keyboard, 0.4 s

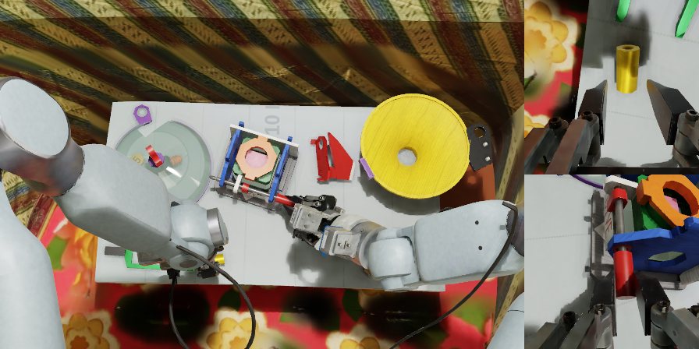R 49 1248 292, -56 67 49, 28 -40 87, 16. L -93 1273 185, 8 100 2, -20 0 98, 33. Camera 1316, 0 96 27, 100 0 0

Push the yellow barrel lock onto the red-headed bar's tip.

R> x16 L> d1 f9 s1
